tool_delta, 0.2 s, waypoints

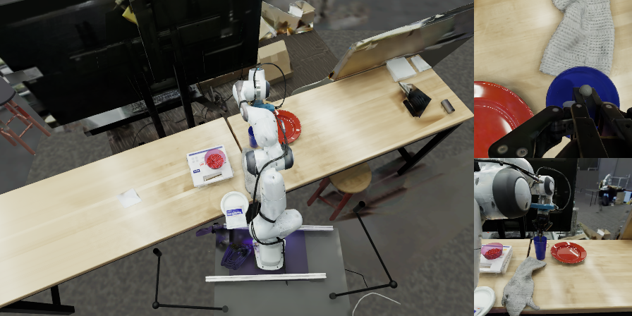R 125 1506 980, 5 89 -46, -99 0 -12, 11. Camera 1686, 1 89 46, 100 -1 0

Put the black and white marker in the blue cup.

R488504541501498499489
